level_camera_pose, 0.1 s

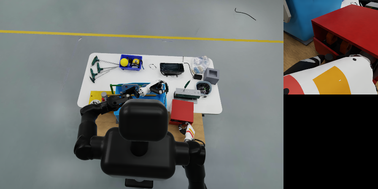R 306 1220 444, -54 35 77, 82 0 57, 21, tips -40 129 184, -44 173 202, -47 126 145, -65 132 133, -87 137 128. L 172 908 566, 92 -27 -29, 32 6 95, 17, tips 36 111 196, 39 165 208, 41 119 149, 61 124 139, 84 127 136. Camera 1284, 1 87 50, 100 -2 0
R577805361446535577582500557021t500500500i500500500m500500500r500500500l500500500 L543727392592473471532506595017t500500500i500500500m500500500r500500500l500500500

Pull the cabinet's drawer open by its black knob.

R576805361446535577582500557000t500503499i500496500 L543727392592473471532505595000
